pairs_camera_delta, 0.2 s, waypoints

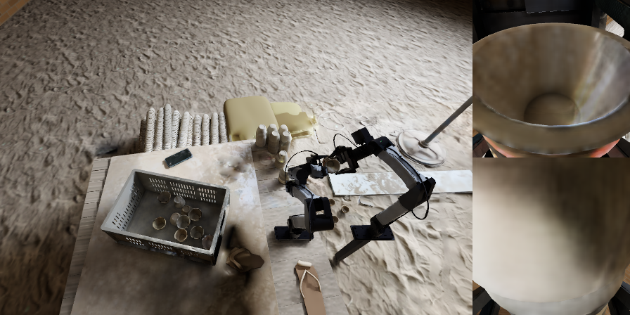R 450 32 1105, -91 40 -6, 39 91 9, 83. L 441 27 1168, 96 -27 8, 26 96 13, 68. Camera 1255, 2 -59 -81

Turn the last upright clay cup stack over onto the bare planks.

R: position x=-3 y=+4 z=-3 rotation rx=+0.0 ry=-0.4 rz=-0.2 grip=-15 | L: position x=+0 y=+0 z=+0 rotation rx=-0.2 ry=-0.3 rz=-0.1 grip=-2
